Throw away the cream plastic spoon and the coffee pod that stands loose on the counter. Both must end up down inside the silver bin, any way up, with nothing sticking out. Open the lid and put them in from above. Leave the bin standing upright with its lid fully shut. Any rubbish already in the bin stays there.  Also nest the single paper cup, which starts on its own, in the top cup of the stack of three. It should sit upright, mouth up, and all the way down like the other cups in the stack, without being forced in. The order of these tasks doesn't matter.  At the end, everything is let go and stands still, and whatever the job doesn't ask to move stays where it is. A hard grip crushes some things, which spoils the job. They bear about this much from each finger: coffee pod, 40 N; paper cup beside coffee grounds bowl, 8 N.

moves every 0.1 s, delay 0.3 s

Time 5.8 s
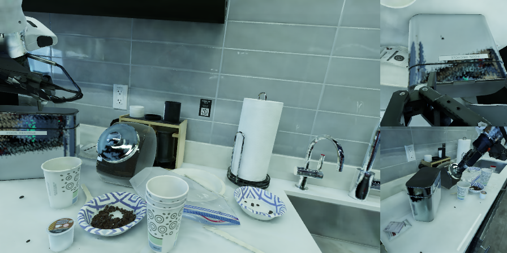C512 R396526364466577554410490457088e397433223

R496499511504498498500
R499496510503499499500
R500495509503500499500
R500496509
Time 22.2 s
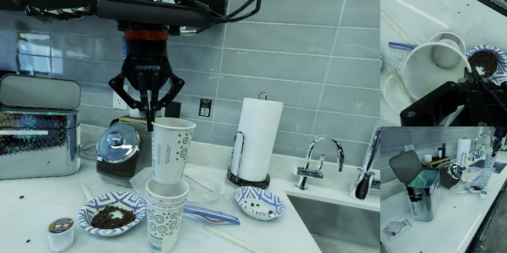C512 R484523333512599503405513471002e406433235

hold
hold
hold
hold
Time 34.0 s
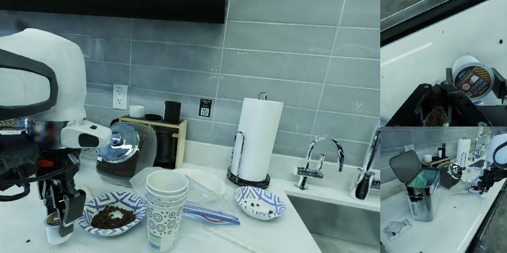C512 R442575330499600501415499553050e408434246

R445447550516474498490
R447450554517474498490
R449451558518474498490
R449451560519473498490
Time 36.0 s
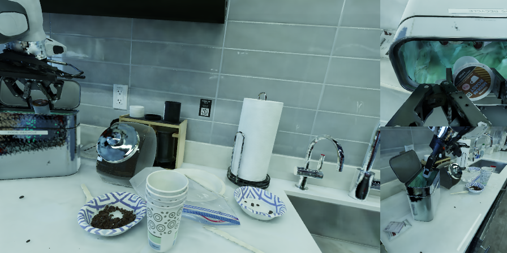C512 R381534401484591539407500462050e402439264

R502515512491502494490
R503506510495502496490
R504500509497503496490
R504498507498503496490
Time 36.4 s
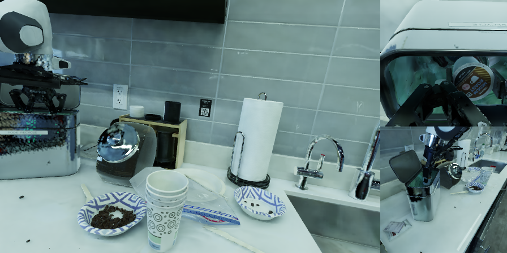C512 R381545402489597522408498462050e402445274

R504498505498502496490
R503499505498502496490
R502500504499502497490
R502501504
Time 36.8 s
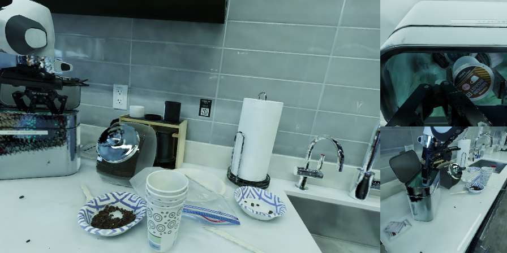C512 R381546403489597520408498462050e402446277

R501501502
hold
hold
hold
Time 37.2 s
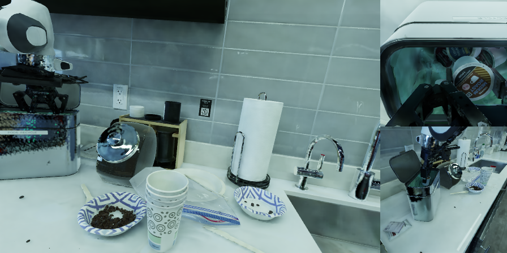C512 R381545404493598519407500464050e401447278

hold
hold
R500500499500500500514
R500500499500500500514
R500500499500500500514
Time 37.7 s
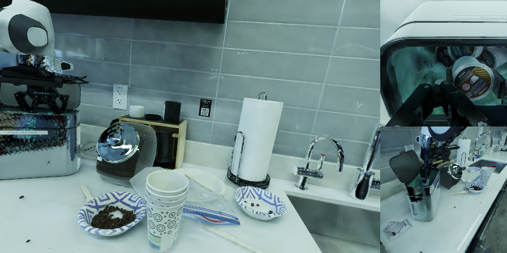C512 R382545405493598519407500464050e401447278

hold
hold
hold
hold
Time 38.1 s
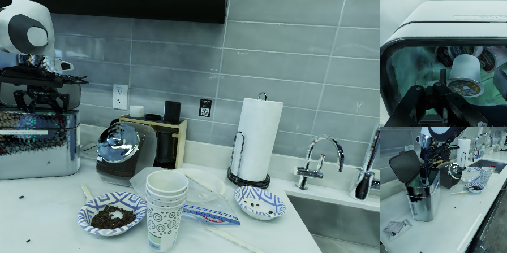C512 R382545405493598519407500464064e401447278

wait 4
R500492498504500502500
R500484498507500503500
R501465497516500507500
R501449494523499510500
R510447471523496510500
R518450449519493508500
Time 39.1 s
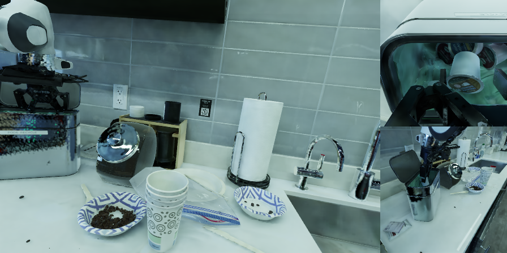C512 R382544405493598521407501464064e401447278

R535473430511490504490
R549493421506487500490
R561515424503486498487
R568528429501486497495
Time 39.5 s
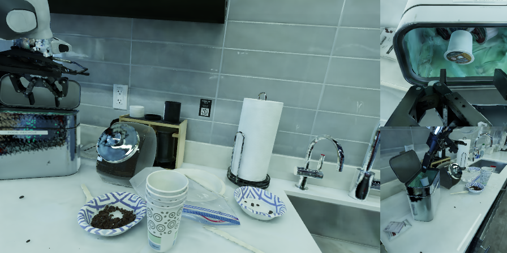C512 R383529402481590540408498462062e402439263

R569539437499486497492
R568544444499486498500
R564551454499487498494
R561556462500488499500
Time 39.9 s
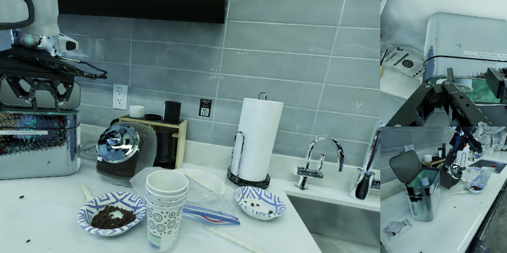C512 R400531382478589539413499451048e403434247

R557561472500489499500
R555566480500490499500
R548562488500491499500
R543557493501493499500
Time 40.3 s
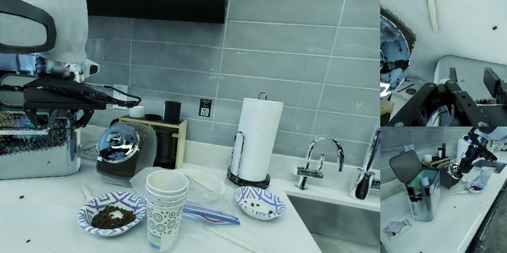C512 R420546368475591533419499441041e406434246

R533542500502495498500
R526529505503496498500
R518515509504497498500
R513507510504498498500
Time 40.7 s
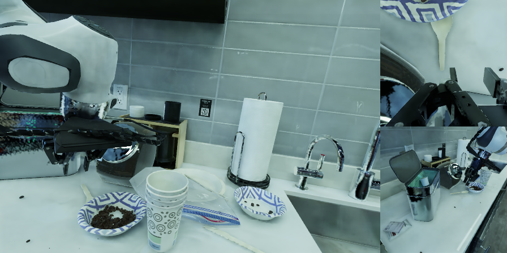C512 R433564361472592528424497435041e411436255

R510502509504499499500
R509501508504500499500
R509501507503500499500
R509502507503500499500
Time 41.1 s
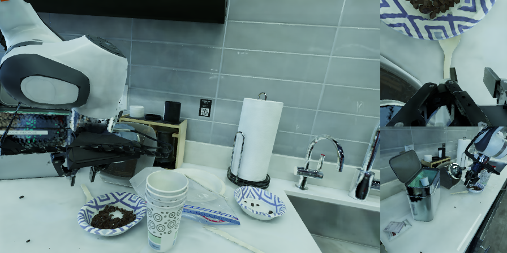C512 R436569360472592527426497433041e413438259

R508502506503500499500
R506503504
R503502502
hold
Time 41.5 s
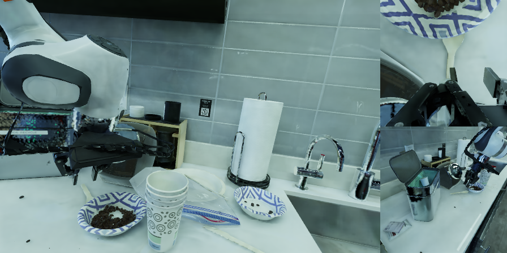C512 R437569361472592529426498433041e413438259

hold
R498499501
R498499500
R498499500
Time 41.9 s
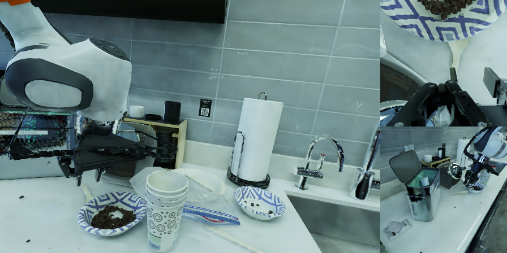C512 R439570362472591530426500433041e413439261

R498499500
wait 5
R499505503500501500491
R497511508500501500491
R494525516499502500494
R492537523499502500500
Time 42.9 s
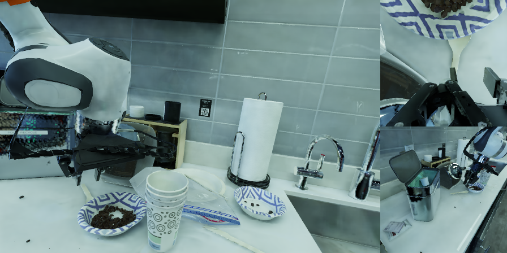C512 R439569363472591530426500433040e413439261

R491543524
R492544522
R494536517
R496527514
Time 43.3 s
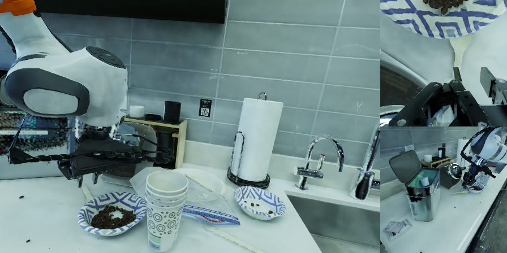C512 R437574366473591531424500435032e414441265

R499516510
R500508508
R500503506
R500502505
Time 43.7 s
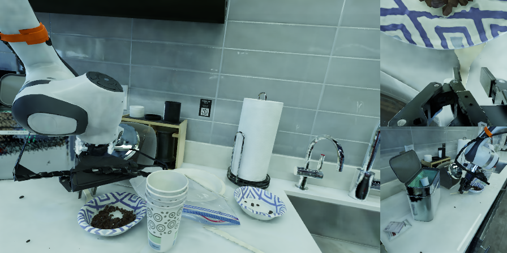C512 R434584369473591530424499435032e416445273

R500502504
R500503502
R500503501
R500502500
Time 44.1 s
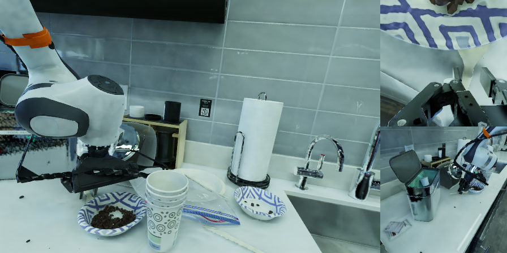C512 R434585371473591531424499435032e416446275

hold
hold
hold
hold
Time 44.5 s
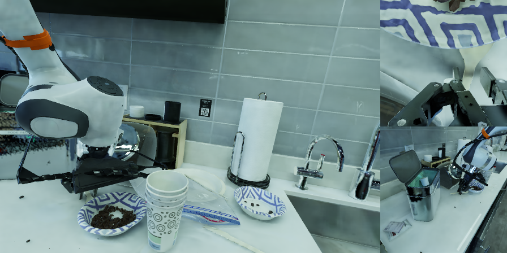C512 R434586371473591531424500435032e416447276

hold
hold
hold
hold
R499499500500500500468
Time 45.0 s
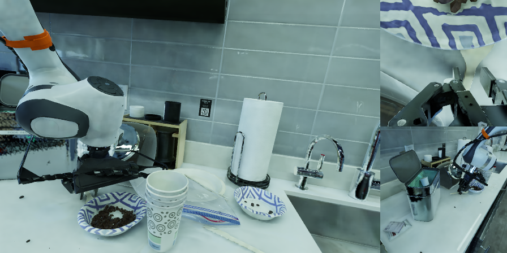C512 R434586371473591531424500435032e416447276

R500499500500500500468
R500499500500500500471
R499500499500500500482
R499500499500500500489
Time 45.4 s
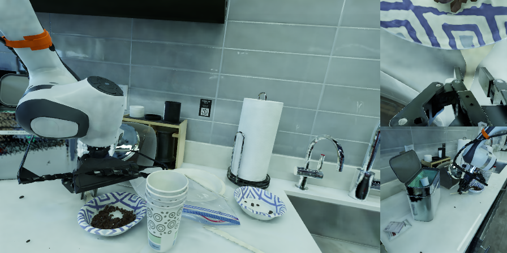C512 R434586371473591531424500435023e416447276

R500500499500500500489
R500500499500500500489
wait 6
R494499499
R489497500
R482485498501498499490
R478474495502496499490
R477453489504492498490
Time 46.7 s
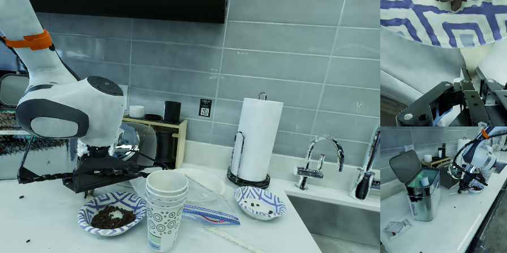C512 R434586371473591531424500435012e416447275

R479437482505488498490
R476425479507483497490
R473417479508479497490
R463420482509473496490
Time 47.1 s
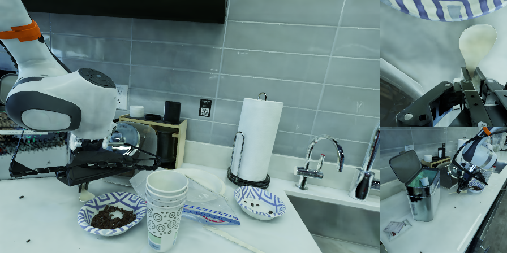C512 R430582372473591532426502432012e414445274

R454427487511469495490
R443437497512464493490
R437445504513461492490
R433451511514459492490
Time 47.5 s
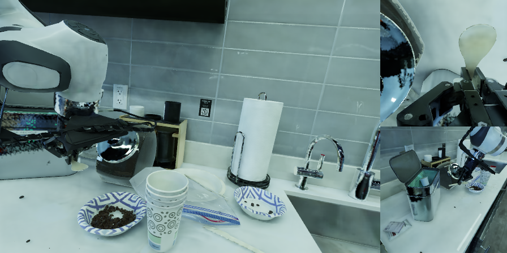C512 R421558371469588535443512418012e409437256

R433453517515458492490
R436454523515458492490
R437454526515459492490
R442461535513464493490
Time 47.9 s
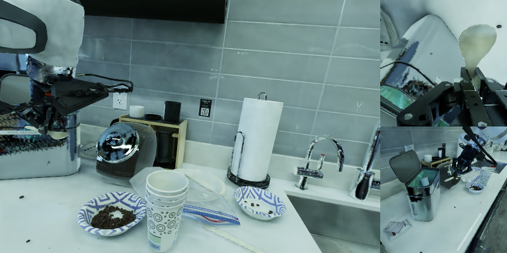C512 R402540373461585535479529407011e405434246

R446470543511469494490
R457487554508479496490
R466501563504487497490
R478518557497493497490
